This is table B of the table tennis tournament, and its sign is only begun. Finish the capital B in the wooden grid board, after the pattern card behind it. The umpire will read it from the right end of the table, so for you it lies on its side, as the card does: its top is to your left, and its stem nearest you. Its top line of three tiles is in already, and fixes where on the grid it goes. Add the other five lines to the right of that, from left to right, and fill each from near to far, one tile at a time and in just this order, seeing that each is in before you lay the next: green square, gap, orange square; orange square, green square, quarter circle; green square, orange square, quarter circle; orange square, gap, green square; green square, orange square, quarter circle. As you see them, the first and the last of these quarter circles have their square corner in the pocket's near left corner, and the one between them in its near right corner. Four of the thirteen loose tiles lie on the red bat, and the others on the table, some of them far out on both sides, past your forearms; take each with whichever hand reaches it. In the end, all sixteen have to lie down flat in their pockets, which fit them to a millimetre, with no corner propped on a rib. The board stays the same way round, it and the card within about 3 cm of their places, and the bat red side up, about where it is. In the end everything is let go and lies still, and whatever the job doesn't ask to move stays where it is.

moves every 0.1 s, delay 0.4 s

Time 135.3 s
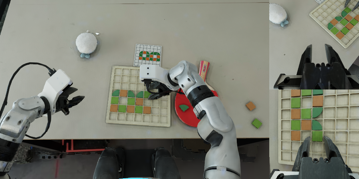C568 R513666313444583492504512599033e548615275 L456650307551568552571500430033e423613242

R501498501
R501498501
R501498501
R502499502
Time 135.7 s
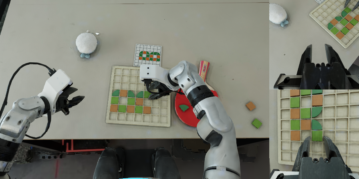C568 R513667313445583492505513599033e548615275 L456650307551568552571500430033e423613242

R502499502
R502499502
hold
hold
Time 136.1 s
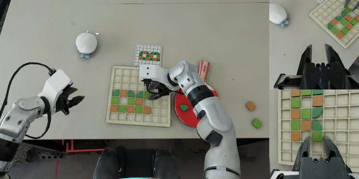C568 R513666313444583492505513599033e548615275 L456650307551568552571500430033e423613242

hold
hold
R506491498501504500500
R512484496501509501500
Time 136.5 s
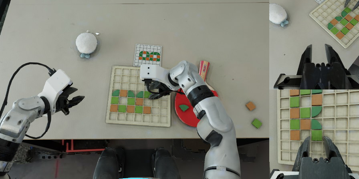C568 R513666314445583492505512599033e549615275 L456650307551568552571500430033e423613242

R524481491501520502514
R530482486501528504514
R540484483502535504508
R540484484504537504500
R542485485505539504500
R544485486506539504500
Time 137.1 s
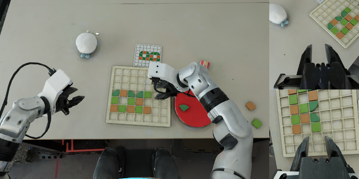C568 R521662312445583503521511597042e559614270 L456650307551568552571500430033e423613242

R547485488506539503500
R548485490507540502500
R550486490507540501500
R551487489508540500500
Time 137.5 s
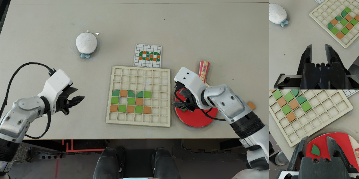C568 R538660306451582529562510578046e575614255 L456650307551568552571500430033e423613242

R553487490508540499500
R554488491509540498500
R555490490508541497500
R556493487506541497500
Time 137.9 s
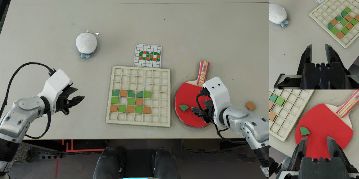C568 R555660300470580552591508540046e581614238 L456650307551568552571500430033e423613242

R557496485505541496500
R558500482504541496500
R557505480502540496500
R555507479501538496500
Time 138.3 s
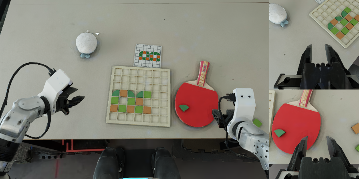C568 R573659296501576565600504493046e581616227 L456650307551568552571500430033e423613242

R545508481500531496500
R537508484500525496500
R524506487499516497500e494511501
R517506489498510497500e495509500
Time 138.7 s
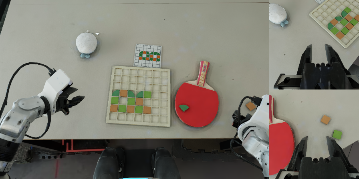C568 R591659292533573560586503449046e579621222 L456650307551568552571500430033e423613242

R510503491498504498500
R508500493498502497500
R505500494
R505500494
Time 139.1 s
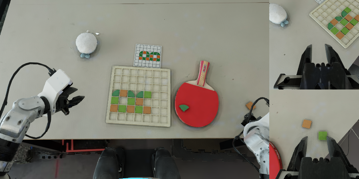C568 R601662290549572550569503428046e577625223 L456650307551568552571500430033e423613242

R504500494
R504500494
R504500494
R504500495
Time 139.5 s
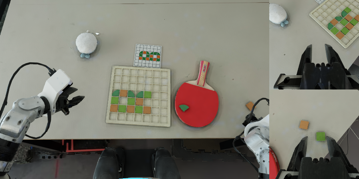C568 R602662289551571549568502427046e576626223 L456650307551568552571500430033e423613242

R504500494
R504500494
R504500494
R504500494
R504500494
R505504493
R506507492498500499500
R507511493499499499500
R507514492499498499500
R506515493
R505514494
R503511495
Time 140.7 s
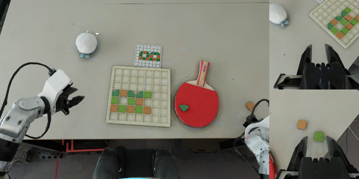C568 R603664288551571548568501427046e576626223 L456650307551568552571500430033e423613242

R502508496
R502505497
R501504497
R501504496498500500465
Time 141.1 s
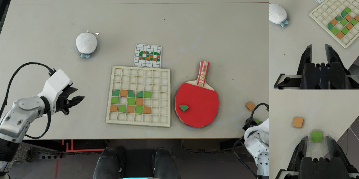C568 R605668287550571549569501428046e575627222 L456650307551568552571500430033e423613242

R500504496498500500465
R499504496498499500478
R499504495498499500489
R499504495498499500489
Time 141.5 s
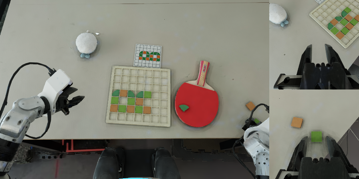C568 R605669287551570549569501427040e575628222 L456650307551568552571500430033e423613242

R499504495498499500489
R494495496498496501490
R489486497498492501490
R475478501497481502490
R465473506498472502490
R453478508498464503490
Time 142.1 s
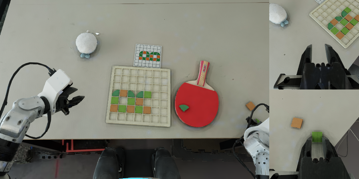C568 R605669287551570549569501428023e575627222 L456650307551568552571500430033e423613242

R448483509498461504490
R447488508497460503490
R447491507497460502490
R448495506496461501490
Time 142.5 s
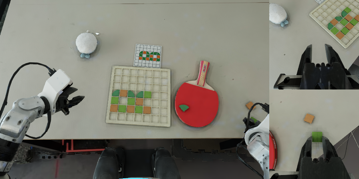C568 R597662288537573558584500446023e578621220 L456650307551568552571500430033e423613242

R448499504495461501490
R449501503494460501490
R449503502493460500490
R450506502493461499490
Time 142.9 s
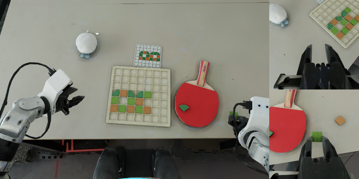C568 R578657292503574567600504491023e581614220 L456650307551568552571500430033e423613242

R452509500493462499490
R454514497492462498490
R455516496491462497490
R455519496491462496490
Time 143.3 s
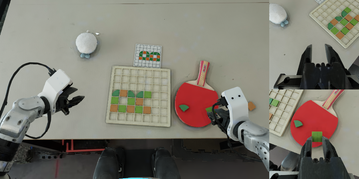C568 R559654295471576558592505539023e583609229 L456650307551568552571500430033e423613242

R457520496491462495490
R461521497492464494490
R464520499494466494490
R473520499495473494490
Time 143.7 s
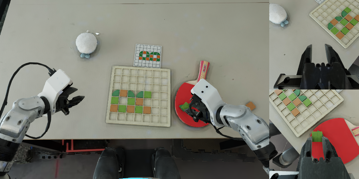C568 R540654297448577536563506578023e580610243 L456650307551568552571500430033e423613242

R480518500497479495490
R489513500498487497490
R494508500499492498490
R499503500500497499490
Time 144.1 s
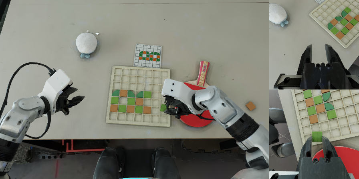C568 R524659298442581506524510597023e573614258 L456650307551568552571500430033e423613242

hold
hold
hold
R499501501
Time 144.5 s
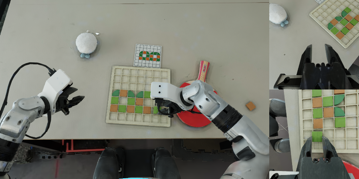C568 R520663297445583495509511599023e568616263 L456650307551568552571500430033e423613242

R498503501
R498505501
R499507501
R500509500
R501510500
R500506500
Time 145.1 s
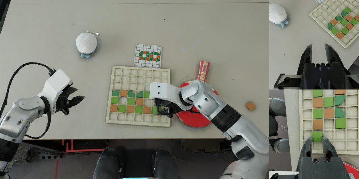C568 R520663298445583495507511599023e567616263 L456650307551568552571500430033e423613242

R500502500
hold
hold
hold
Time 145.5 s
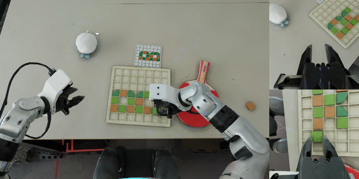C568 R520666298445583495507511599023e567617263 L456650307551568552571500430033e423613242

hold
R498500502
R496500504
R496500505
R498500504
R499500502
R499500502
R499500502500500500514
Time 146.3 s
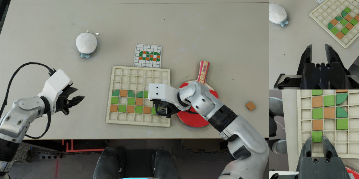C568 R519666298445583495507511599023e566618264 L456650307551568552571500430033e423613242

R499500501500500500510
R499500501500500500506
hold
hold
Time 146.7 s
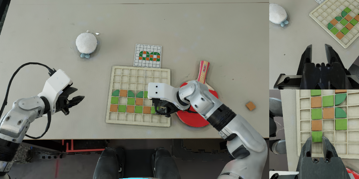C568 R518666299445583495508512599025e565618264 L456650307551568552571500430033e423613242

hold
hold
hold
hold
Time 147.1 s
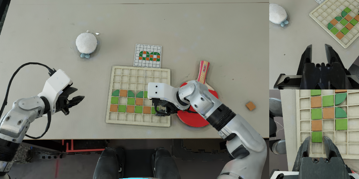C568 R518666299445583494508512599033e565618264 L456650307551568552571500430033e423613242

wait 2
R506492500500505501500
R512485501500510501500
R524480501501522502514
R532481500502531503514
R542484500502538504509
R543483502504540504500
R545485504505541503500
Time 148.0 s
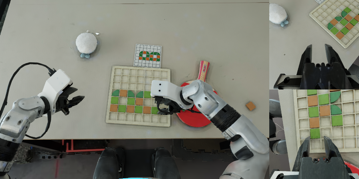C568 R522664300445583500516510598035e568616262 L456650307551568552571500430033e423613242

R546486505506542502500
R548487505506542502500
R550488505506542501500
R551489505506542500500
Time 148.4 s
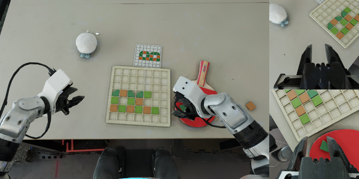C568 R537660300449582526557510581047e577615251 L456650307551568552571500430033e423613242

R551491504506543499500
R552495502505543499500
R553497500504543499500
R555500498503543498500
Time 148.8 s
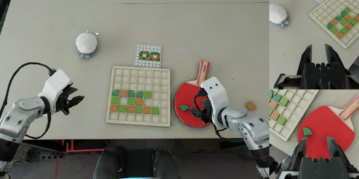C568 R553658301469579552590507543047e580617239 L456650307551568552571500430033e423613242

R555502497502543497500
R556504496502544497500
R555505496501544497500
R553507495501542496500
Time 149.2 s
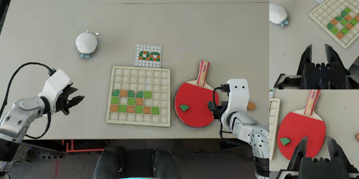C568 R570657303501576565600505494047e578624235 L456650307551568552571500430033e423613242

R550509494500539496500
R542511493499532495500
R533511493498525496500
R522509494498516497500
